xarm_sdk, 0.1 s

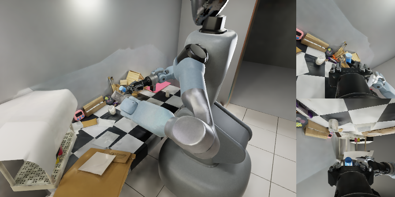R 417 173 190, 28 96 -6, -96 28 -1, 26. L 381 221 214, 74 -62 -26, -26 -62 74, 55. Camera -272 865 731, 50 -68 -53, -81 -59 0
right.set_servo_cartesian([417.2, 173.4, 189.6, -170.2, 86.6, -96.3])
right.set_gripper_position(217)
left.set_servo_cartesian([380.6, 221.4, 214.1, 109.5, -38.3, 37.8])
left.set_gripper_position(452)

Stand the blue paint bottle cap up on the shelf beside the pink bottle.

right.set_servo_cartesian([420.8, 175.5, 190.6, -137.9, 85.9, -63.5])
right.set_gripper_position(114)
left.set_servo_cartesian([383.7, 217.1, 212.9, 109.5, -38.3, 37.9])
left.set_gripper_position(460)
